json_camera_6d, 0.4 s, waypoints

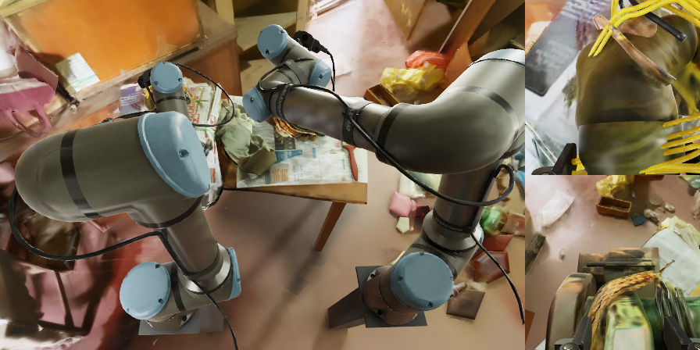R 144 -307 1023, 41 3 91, 73 59 -35, 64. L -314 -201 1034, -28 8 96, 80 -54 28, 88. Camera 931, -2 -49 -87
{"right": {"position": [0.144, -0.307, 1.023], "rotation": [0.549, -0.807, -0.218, 0.727, 0.590, -0.350], "gripper": 0.064}, "left": {"position": [-0.314, -0.201, 1.034], "rotation": [-0.536, -0.840, -0.082, 0.797, -0.535, 0.278], "gripper": 0.088}}

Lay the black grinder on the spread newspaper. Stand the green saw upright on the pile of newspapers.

{"right": {"position": [0.144, -0.307, 1.024], "rotation": [0.543, -0.810, -0.221, 0.734, 0.586, -0.345], "gripper": 0.020}, "left": {"position": [-0.314, -0.202, 1.034], "rotation": [-0.526, -0.846, -0.082, 0.802, -0.526, 0.282], "gripper": 0.045}}
